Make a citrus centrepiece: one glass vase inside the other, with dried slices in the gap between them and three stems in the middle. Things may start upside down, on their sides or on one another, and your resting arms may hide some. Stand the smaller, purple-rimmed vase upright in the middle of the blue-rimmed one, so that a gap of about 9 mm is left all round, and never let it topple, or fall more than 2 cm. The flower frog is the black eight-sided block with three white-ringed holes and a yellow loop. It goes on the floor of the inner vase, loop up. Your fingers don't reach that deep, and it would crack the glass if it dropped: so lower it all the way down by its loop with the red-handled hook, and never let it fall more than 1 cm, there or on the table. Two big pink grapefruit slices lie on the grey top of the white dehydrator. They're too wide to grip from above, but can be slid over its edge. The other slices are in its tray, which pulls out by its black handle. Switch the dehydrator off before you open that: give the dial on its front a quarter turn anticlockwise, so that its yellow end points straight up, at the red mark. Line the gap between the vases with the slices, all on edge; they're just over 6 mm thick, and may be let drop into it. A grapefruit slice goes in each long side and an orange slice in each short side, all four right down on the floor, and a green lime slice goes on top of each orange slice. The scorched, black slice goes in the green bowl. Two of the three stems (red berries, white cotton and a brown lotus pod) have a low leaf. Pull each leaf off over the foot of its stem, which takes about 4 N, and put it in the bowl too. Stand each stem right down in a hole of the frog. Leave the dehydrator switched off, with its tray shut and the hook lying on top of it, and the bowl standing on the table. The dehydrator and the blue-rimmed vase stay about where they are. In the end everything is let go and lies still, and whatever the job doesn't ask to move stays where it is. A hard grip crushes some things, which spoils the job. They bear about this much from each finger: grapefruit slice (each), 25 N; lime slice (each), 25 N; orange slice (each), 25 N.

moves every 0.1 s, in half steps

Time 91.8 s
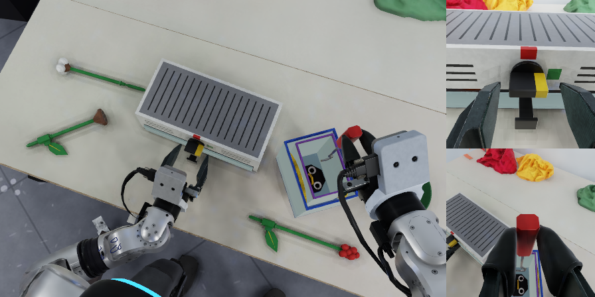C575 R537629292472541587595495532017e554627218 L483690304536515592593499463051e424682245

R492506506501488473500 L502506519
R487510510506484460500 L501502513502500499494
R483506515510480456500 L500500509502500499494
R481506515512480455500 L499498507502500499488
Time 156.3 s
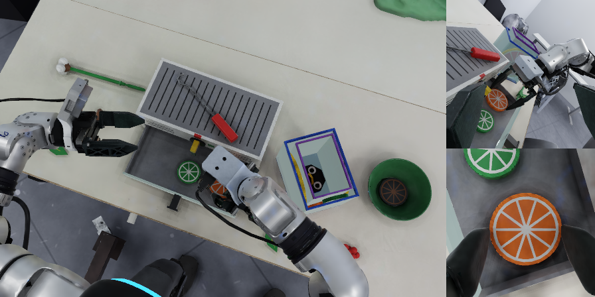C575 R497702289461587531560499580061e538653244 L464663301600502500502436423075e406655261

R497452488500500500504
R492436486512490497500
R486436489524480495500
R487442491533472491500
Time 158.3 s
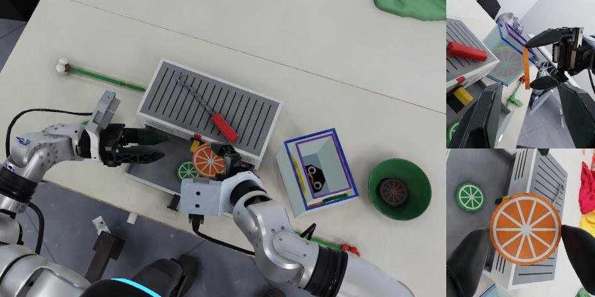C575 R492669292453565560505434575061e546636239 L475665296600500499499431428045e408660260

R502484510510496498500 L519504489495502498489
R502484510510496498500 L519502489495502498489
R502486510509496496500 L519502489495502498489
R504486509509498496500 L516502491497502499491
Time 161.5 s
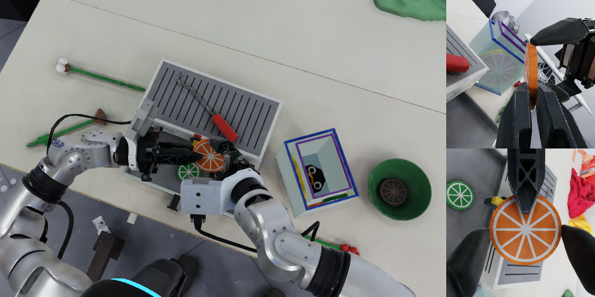C575 R492667293453562563500429570061e547635239 L489666293600498497496429430006e415666264

hold
hold
R502500499500500500515 L500500500500498500505
R500500500500500500515
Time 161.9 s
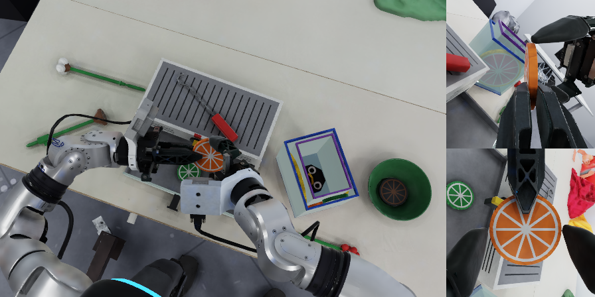C575 R492667293453562563500429570065e547635239 L489666293600498497497429430006e415666264

R500500500500500500511
L502496499
hold
hold
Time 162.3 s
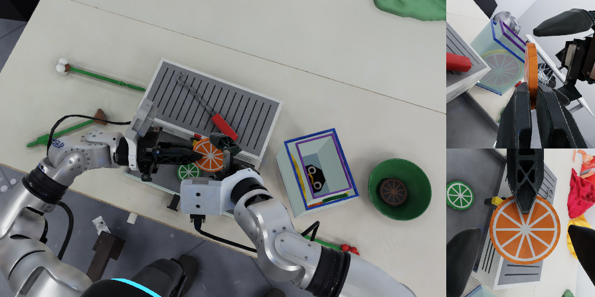C575 R492666293452562563500429570076e547635238 L489666294600499497497429430006e415666264

hold
R514484483 L493498499
R527466463 L485500500
R530480455492504512500 L504494518514496507500
R518502459488504523500 L528488538528492513500
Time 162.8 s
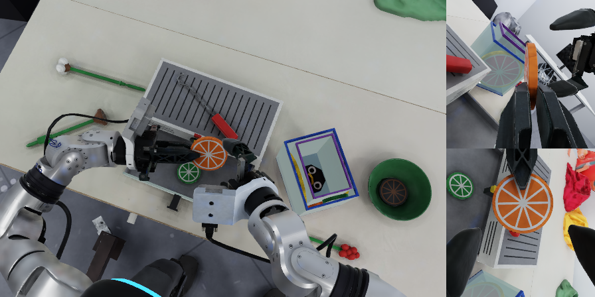C575 R497663289453561564505429570076e550633232 L489665295600499498498432426006e415666264

R511522466486508531500 L552486547538488520500
R509524472487508530500 L564494543537486523500
R504518480492506521500 L548500528525490517500
R501520484491504519494 L550500519523492516500
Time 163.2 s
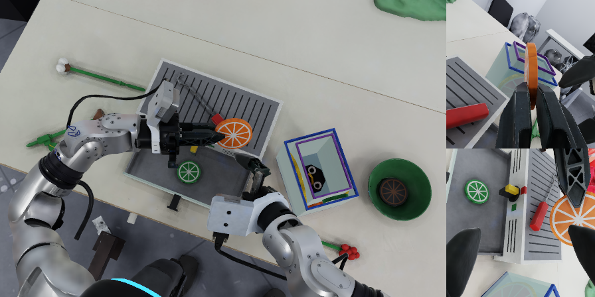C575 R500667285448557563519435574075e553637225 L499662302600508505509449414006e423665272

R501528482489506520494 L560494516525492517500
R503530483489508520489 L561490514525494517500
R504534485489508520489 L563496508526494519500
R501538484489508520491 L568498509527492521500
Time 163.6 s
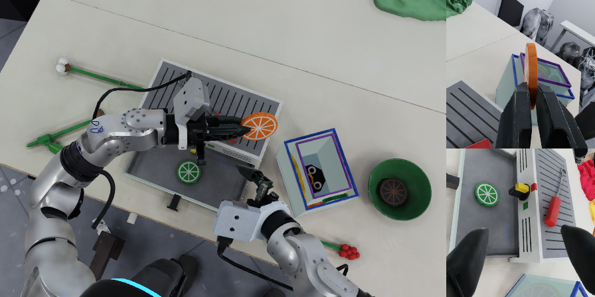C575 R500672283445555563528441576062e554640222 L508659303599514510514462409006e429664276

R500540485489508518500 L567496507526492519500
R499544483489510518500 L565500508525492521500
R497546484489510518500 L561504507525492521500
R494544483488508517500 L558504506524492520500
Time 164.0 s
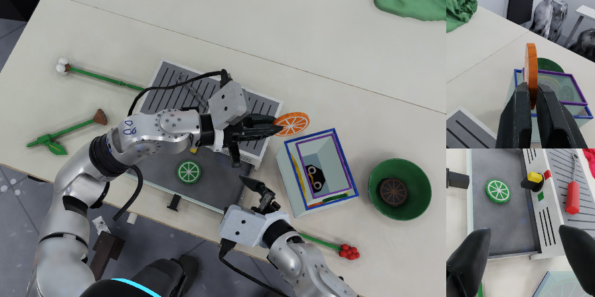C575 R501680280443552564541451577059e554645218 L522656303596521516520480404006e441661281

R494530487492504512500 L540508506518494516500
R495528489492504510500 L533510505513494514500
R493528490492504510500 L528510505513494514500
R492528488492502510500 L528508503512494512500
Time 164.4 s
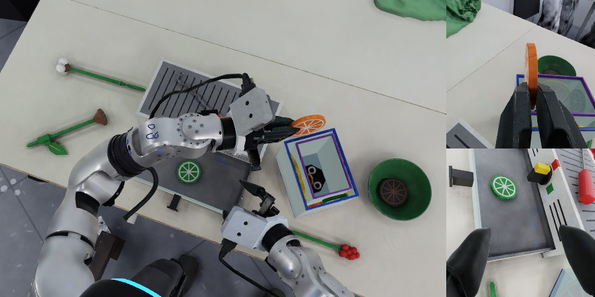C575 R501684279443551564546455577059e554647217 L528657303595526519523488403006e446659282

R492524488493502508500 L522506505512496512500
R492520488494502507500 L520506504511496510500
R492518488494502507500 L518504505510496508500
R494520487494500507500 L517504503510496508500
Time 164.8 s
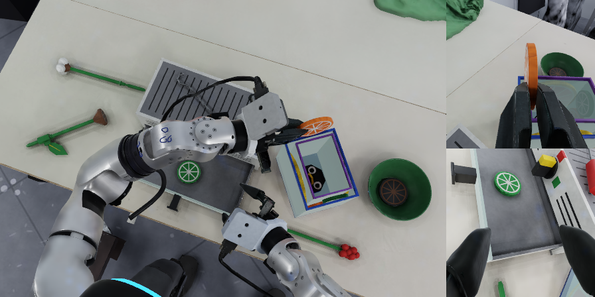C575 R501687278443550564549459576059e553650216 L531659303593530523525495403006e450658283

R493518490494500507500 L517502503510498508500
R491516491494500507500 L515502504508498507500
R491510491495500504500 L509500505506498504500
R491508491 L504498505
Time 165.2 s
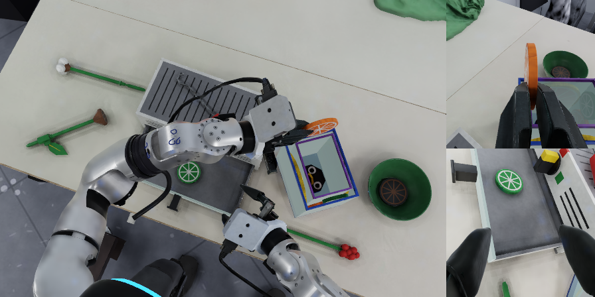C575 R501689278442550565551460576059e553651216 L533659303592532524526498403006e452657283

R493506490 L502496504
R493506490 L502496504
R493506490 L503496503
R493506490 L503496501
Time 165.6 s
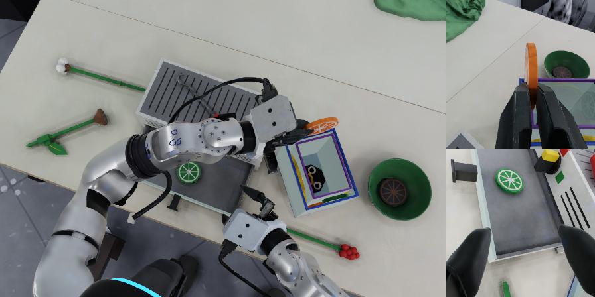C575 R501689278442550565551461576059e553651216 L533659304591532524526499403006e453657283

R494504492
R495502494
R497500497
hold
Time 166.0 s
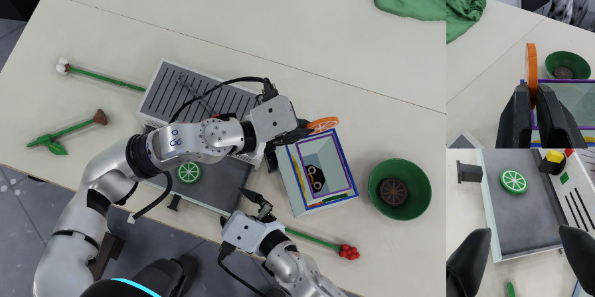C575 R500690277441550564551461577059e553651216 L533659304591532525526500404006e453657283

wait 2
L501518502
L501532502
L501540502
L502526499
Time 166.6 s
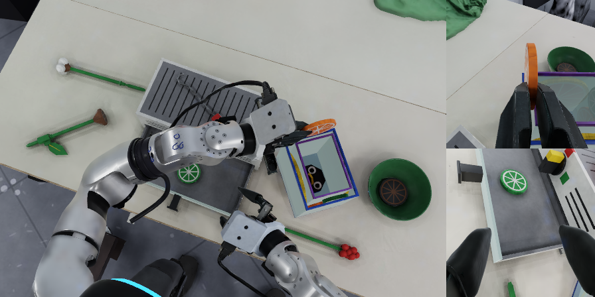C575 R500690277441550564551461577059e553651216 L533663304591532526527500404006e452659282

L502516495
L501512493
L500518496
L502518495
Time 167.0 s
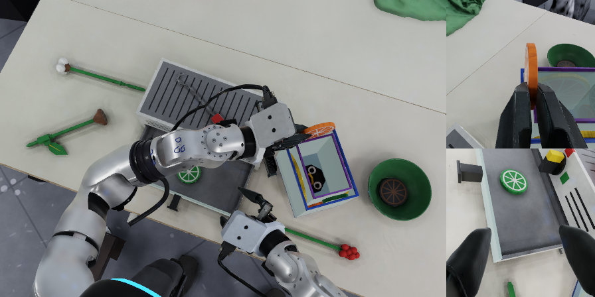C575 R500690277441550564551461577059e553651216 L534666304591532526527500404006e452660281

L501518497
L501520497
L499518498
L499516498
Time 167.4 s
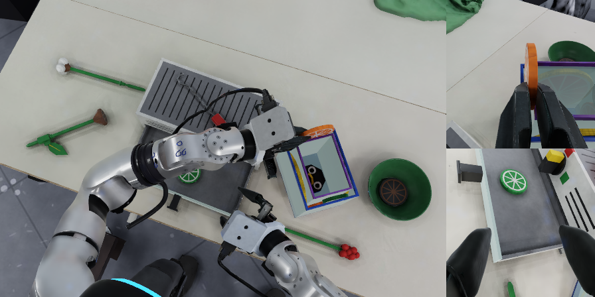C575 R500690277441550564551461577059e553651216 L534668304591532526527500404006e451661281

L500514500
L500512500
L500508500
L497506499
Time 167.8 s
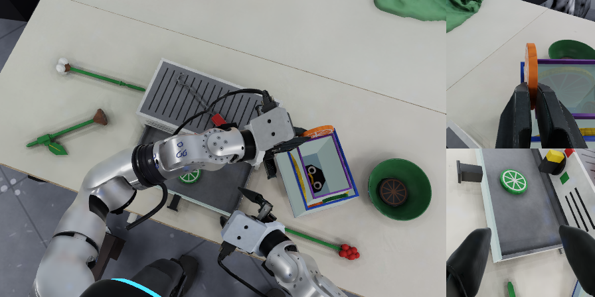C575 R500690277441550564551461577059e553651216 L534669304591532526527500404006e451662281

L497506499
L499504498
L499504498
hold
hold
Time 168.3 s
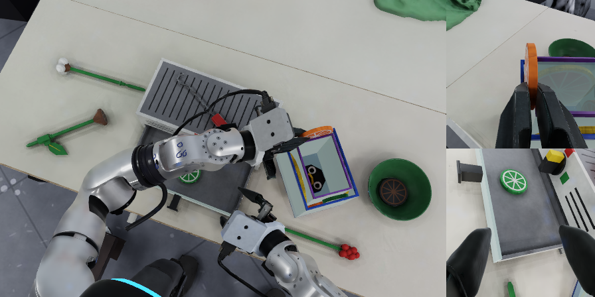C575 R500690277441550564551461577059e553651216 L534670304591532525527500404006e451662280

hold
hold
L500500500500500500514
L500500500500500500512
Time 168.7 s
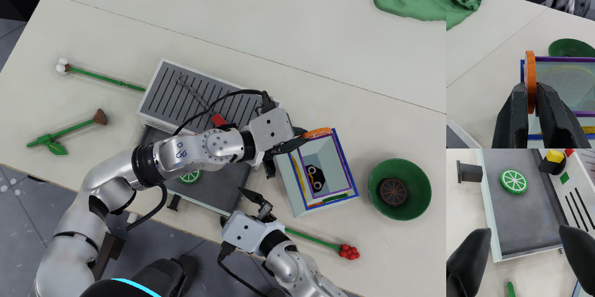C575 R500690277441550564551461577059e553651216 L534670304591532525527500404009e451662280

L500500500500500500508
hold
hold
hold
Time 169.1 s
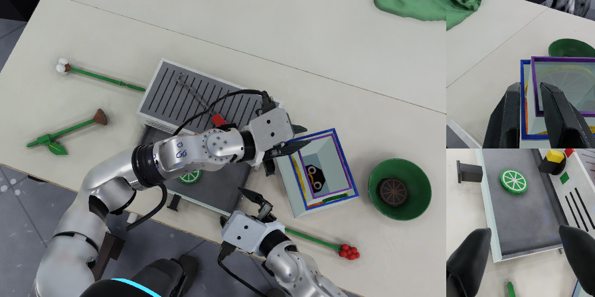C575 R500690277441550564551461577059e553651216 L534670304591532525527500404017e451662280

L487472495
L474446492
L474446492
L458460495490502493500
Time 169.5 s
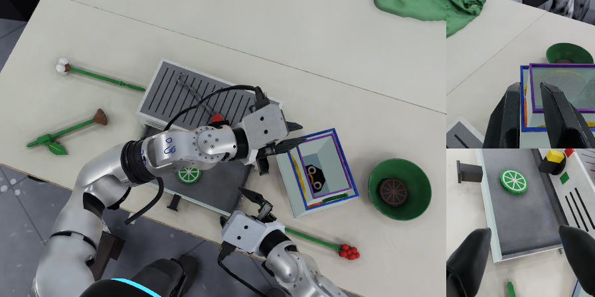C575 R500690277441550564551461577059e553651216 L530663303591532525527500404017e448660282

L437476498480504489500
L423478500475506485500
L425478495475508483500
L422478498476508482500
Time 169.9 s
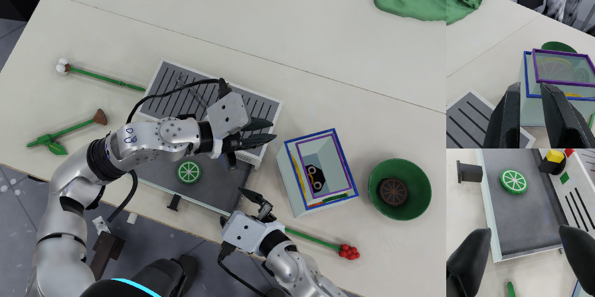C575 R500690277441550564551461577059e553651216 L517662303593530520525485404017e437661280

L420478499476506482500
R489498509492502502500 L420478499477506480508
R476498520483506501500 L420480499477506480508
R470498525475508503500 L419480502480506481505
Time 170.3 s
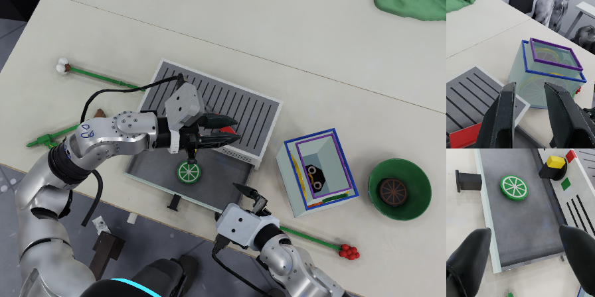C575 R496689280441553561552466579059e552652220 L502661303596524513520470407024e424661275

R474502525471512500500 L418478503480504481500
R479506525472514497500 L417482505479504483500
R479506527472514497500 L416482508479504483500
R481510526472514495500 L414482509479502483500
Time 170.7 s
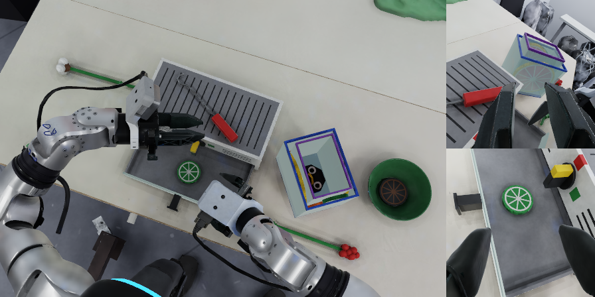C575 R491688284445562556556478580059e547653231 L488660303598518507514457411025e415659269

R481510526473514495500 L414484509478502481500
R483512525473514495500 L414484509480502481500
R486514522475514494500 L416484510484500483500
R489512520478514495500 L425486508485498487500
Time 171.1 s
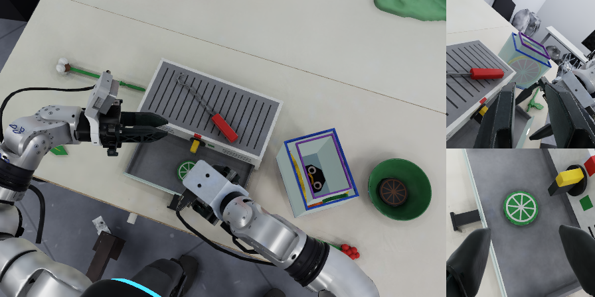C575 R486690287450571549560488579059e540653241 L474659303599509504508445417025e409656264

R492512517482512495500 L435488508488498488500
R494508516487510495500 L448490506489498490500
R495506513489508496500 L457494507490498493500
R498502510493506499500 L468494506494498496500
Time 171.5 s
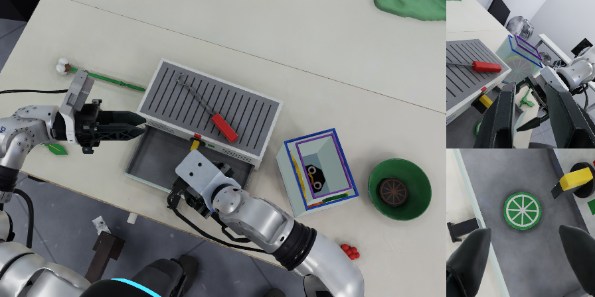C575 R484692289454576545563493577059e536653245 L467658303600504503505440420025e407654262

R496504511492506497500 L480496505
R492506510492506497500 L489498505
R490508511489508496500 L494500505
R494508511489508496500 L494500505
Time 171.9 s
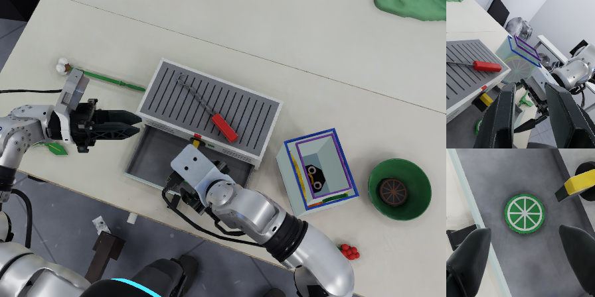C575 R482694290457580541565496576059e532653248 L465658304600503503504439421025e407654262

R494508511489508496500 L493500503
R492508510489508496500 L495500502
R494504507495506498500 L495500502
R498500505 L497498503
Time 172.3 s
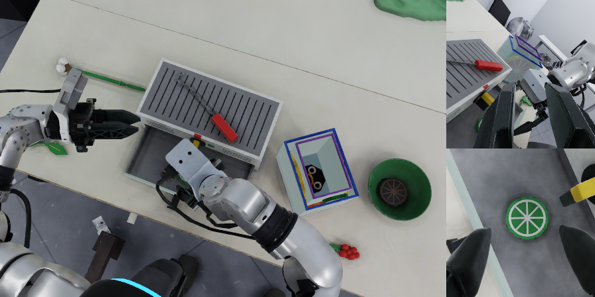C575 R481695291460583539568499574059e529653250 L464658304600504504505439421025e406654262

R502496505
R502496504
R502496504
R502496504
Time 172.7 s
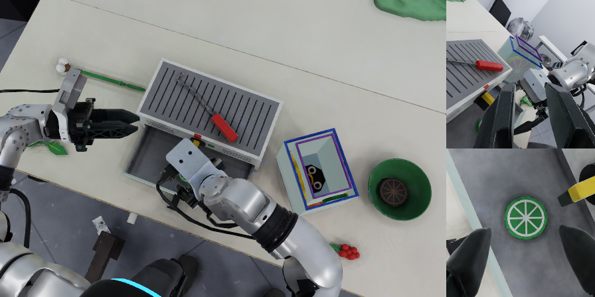C575 R481695291460583539568498573059e529653250 L464658304600503504506438421025e406654262

R502498504
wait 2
R496512506500500500495
R492524510500500500495
R490536511
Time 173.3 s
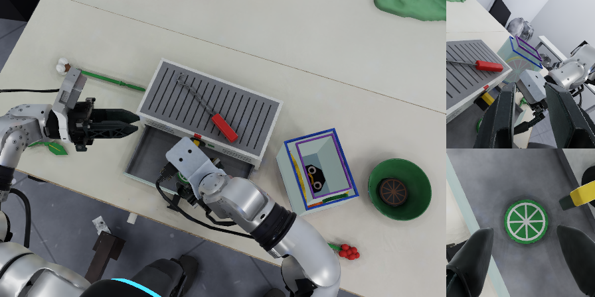C575 R480697292459583539568500573055e528653250 L464658304600503504505438421025e406654262

R492538510
R496530506
R497522503
R497514499
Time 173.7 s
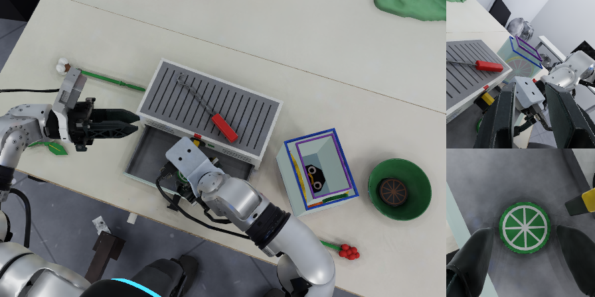C575 R480701293460583539569499573055e527655250 L464658304600503504505438421025e406654262

R497508499
R497506499500500500494
R497504499500500500494
R497504497500500500489
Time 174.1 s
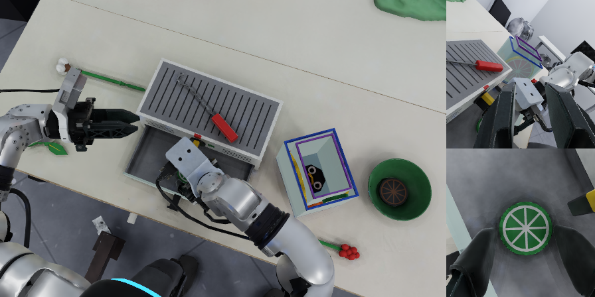C575 R480702293459583539569500572049e526655250 L464658304600503504505438421025e406654262

R497502497500498500489
R497502499499498498489
R497502499499498498489
R502502499499500498494
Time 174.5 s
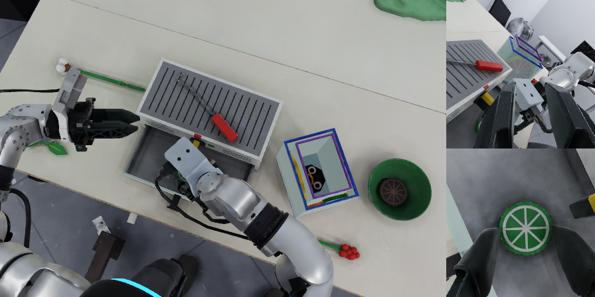C575 R479702293459583539569499573045e526655250 L464658304600503504505438421025e406654262

R501502497500500500494
R501476488500500500494
R502452479500500500504
R508438474508490498500
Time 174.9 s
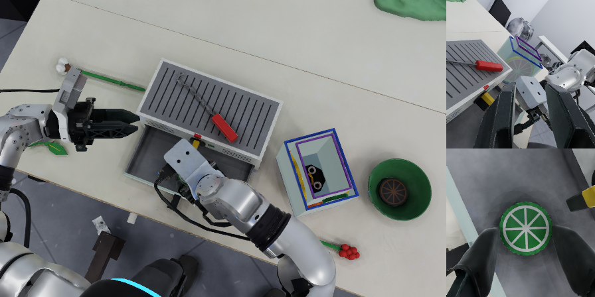C575 R480698292461583539568498573045e528654250 L464658304600503504505438421025e406654262

R508438474521478497500
R513442481528470494500
R509444485530468493500
R510452493530472493500 L524510485495504498500
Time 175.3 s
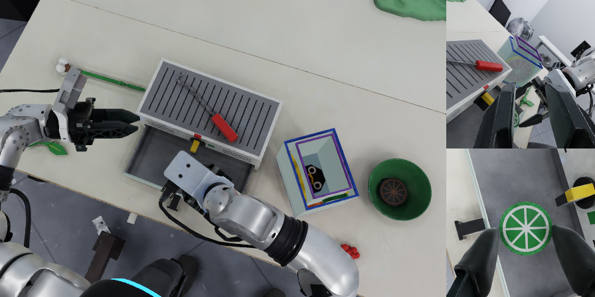C575 R483689288457579544555485582045e534650248 L464658304600503504505438422025e407654262

R508460498528474494500 L548522471491506495500
R507466501523478494500 L561528461489510494500
R507466506523480494500 L567526463487510495500
R510466507525480493500 L572524465485508496500
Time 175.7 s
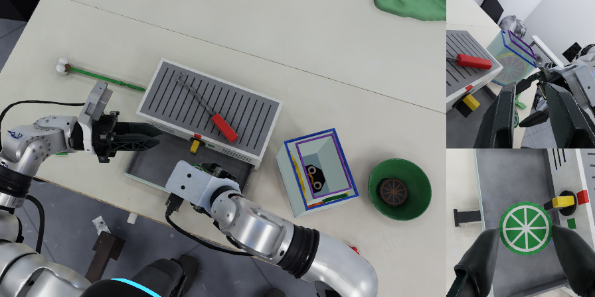C575 R484684288454575548544473585045e538646246 L472661300600501500501434425025e408659262

R510466508523482494500 L570524466485508496500
R511462510527480492500 L544516476490506498500
R512458512531476490500 L520510486496504500500
R516456517534474487500 L506504495
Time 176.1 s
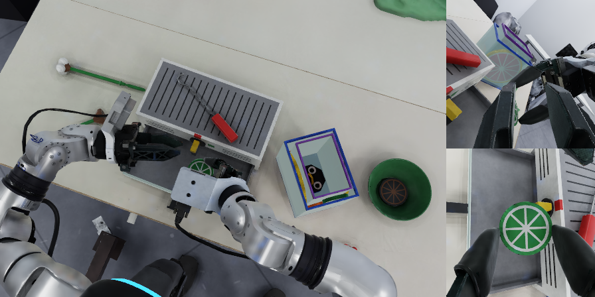C575 R487678289452570553530456585045e543641243 L481664296600499498497429429025e411663262

R515454517535472486500 L505500496
R508468512524482491500 L503500497
R508472512523484492500 L503500497
R507472510520484491500
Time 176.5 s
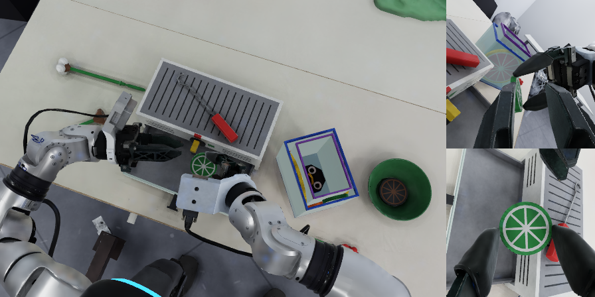C575 R489673291449565556517443581045e545637240 L481664296600499497497429429025e412663262

R513468514522484490500
R507478510515490495500
R507482510514492496500
R507480510515492495500
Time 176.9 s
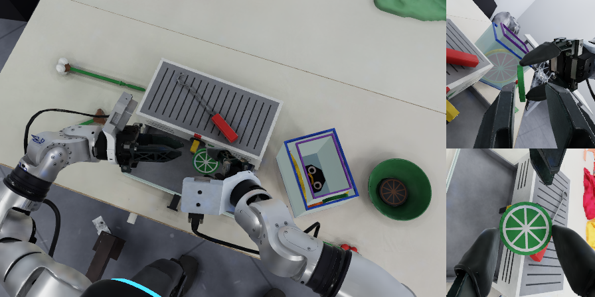C575 R490670292447562558508436577045e547635238 L481664295600498497497429429025e412663262

R512478512516492493500
R510478513516492493500
R509478511515492493500
R509482509512494497500
